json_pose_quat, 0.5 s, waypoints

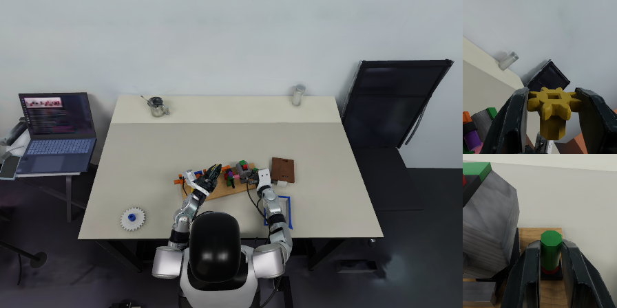R 440 -149 48, 93 28 -25, 28 -96 -1, 14. L 350 13 223, 83 -51 20, -46 -45 76, 35. Camera -180 -18 1068, 57 -2 -82, 0 -100 2
{"right": {"position": [0.440, -0.149, 0.048], "rotation": [0.092, -0.784, -0.109, -0.605], "gripper": 0.014}, "left": {"position": [0.350, 0.013, 0.223], "rotation": [0.512, 0.622, 0.107, 0.583], "gripper": 0.035}}

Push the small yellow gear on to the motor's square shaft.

{"right": {"position": [0.435, -0.152, 0.032], "rotation": [0.086, -0.801, -0.106, -0.583], "gripper": 0.000}, "left": {"gripper": 0.000}}
